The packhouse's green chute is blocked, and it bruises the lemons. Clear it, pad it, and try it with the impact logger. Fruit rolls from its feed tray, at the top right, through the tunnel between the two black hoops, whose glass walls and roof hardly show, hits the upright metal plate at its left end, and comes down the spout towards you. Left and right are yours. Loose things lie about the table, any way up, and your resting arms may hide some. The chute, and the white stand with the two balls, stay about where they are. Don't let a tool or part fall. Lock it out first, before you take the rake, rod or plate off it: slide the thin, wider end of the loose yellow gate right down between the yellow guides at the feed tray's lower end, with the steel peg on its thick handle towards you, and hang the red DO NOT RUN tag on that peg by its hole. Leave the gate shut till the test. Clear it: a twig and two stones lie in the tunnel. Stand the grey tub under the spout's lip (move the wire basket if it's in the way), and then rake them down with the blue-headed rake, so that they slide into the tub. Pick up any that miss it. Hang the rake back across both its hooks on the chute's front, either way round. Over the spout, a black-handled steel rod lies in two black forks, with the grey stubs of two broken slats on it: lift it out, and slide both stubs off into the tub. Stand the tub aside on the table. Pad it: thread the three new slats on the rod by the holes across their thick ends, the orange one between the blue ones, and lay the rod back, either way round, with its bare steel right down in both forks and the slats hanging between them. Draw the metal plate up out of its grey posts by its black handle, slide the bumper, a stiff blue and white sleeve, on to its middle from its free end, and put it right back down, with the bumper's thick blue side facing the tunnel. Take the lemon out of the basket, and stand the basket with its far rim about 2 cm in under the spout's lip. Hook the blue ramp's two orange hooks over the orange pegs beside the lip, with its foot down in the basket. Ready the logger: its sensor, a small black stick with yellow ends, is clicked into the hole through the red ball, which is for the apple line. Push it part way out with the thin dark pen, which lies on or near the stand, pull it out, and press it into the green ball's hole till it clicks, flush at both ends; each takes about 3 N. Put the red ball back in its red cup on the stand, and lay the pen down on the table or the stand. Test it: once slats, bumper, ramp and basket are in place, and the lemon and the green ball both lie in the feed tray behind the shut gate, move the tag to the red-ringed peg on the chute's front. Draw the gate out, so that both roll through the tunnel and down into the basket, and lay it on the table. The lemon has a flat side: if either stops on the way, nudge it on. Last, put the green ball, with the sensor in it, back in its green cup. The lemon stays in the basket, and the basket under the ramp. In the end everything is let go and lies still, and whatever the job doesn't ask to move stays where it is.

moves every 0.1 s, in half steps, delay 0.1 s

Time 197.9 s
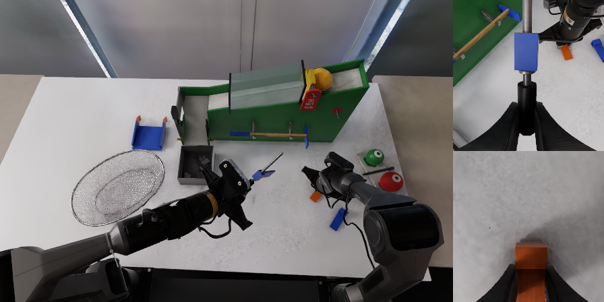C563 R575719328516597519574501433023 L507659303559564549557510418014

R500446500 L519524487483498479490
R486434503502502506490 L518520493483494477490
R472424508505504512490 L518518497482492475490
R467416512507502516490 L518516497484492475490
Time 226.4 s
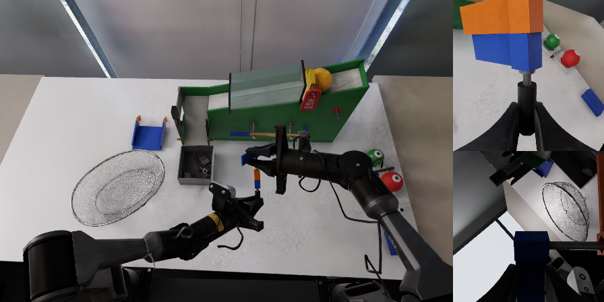C563 R508647324413537533505573432023 L517676301575540553566447447014

hold
hold
R500506492
R501514488
R501516486
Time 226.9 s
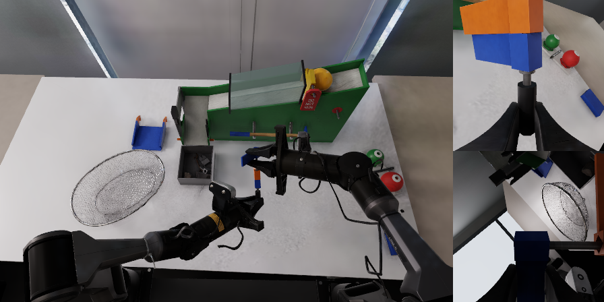C563 R508648323413537532506573432023 L517676301575539553566447447014

R501510490
R502508492
R500508492
R499512490
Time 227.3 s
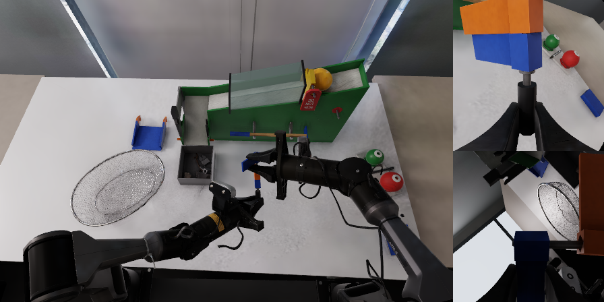C563 R508650321413537532506573432023 L517676301575539553566447447014

R501512490
R502510492
R500504496
hold
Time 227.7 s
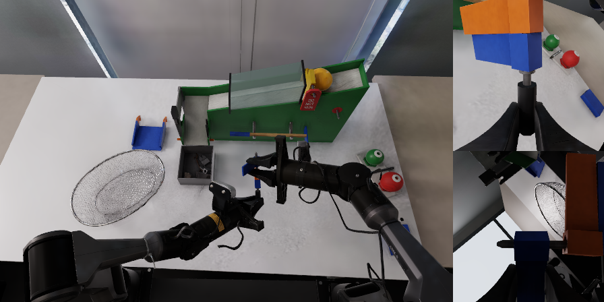C563 R508652319413537532506573432023 L517676301575539553566447447014

R500500502498500500514
R500500502498500500514
R500498502498500500509
hold
